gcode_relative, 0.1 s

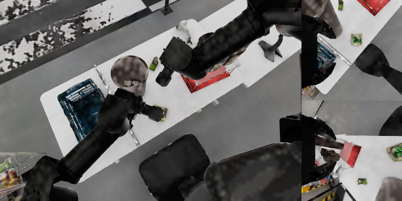R 436 -265 287, 1 -56 -83, 97 21 -13, 81. L 387 84 197, -2 0 -100, -61 79 1, 96. Camera 208 104 956, 25 -16 -95, -54 -84 0

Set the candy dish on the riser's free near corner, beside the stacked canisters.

T1 G91 G1 X-1.7 Y10.2 Z-8.3 A0.2 B0.6 C1.4 S81.0
T2 G91 G1 X0.5 Y9.5 Z9.0 A0.0 B0.0 C0.0 S96.6
